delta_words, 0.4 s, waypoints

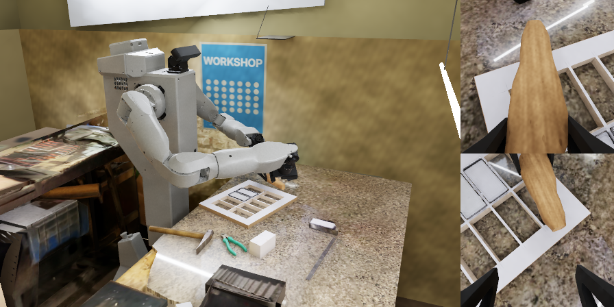R 217 709 1613, -8 79 61, 99 0 14, 68. L 192 774 1776, 30 65 -70, -91 -3 -41, 49. Base. Head -6 50. Camera 873, 0 34 94, 100 0 0

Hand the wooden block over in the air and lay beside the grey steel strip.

R right 0 open 1 L up 1 near 32 cw 12 close 26 B500500500
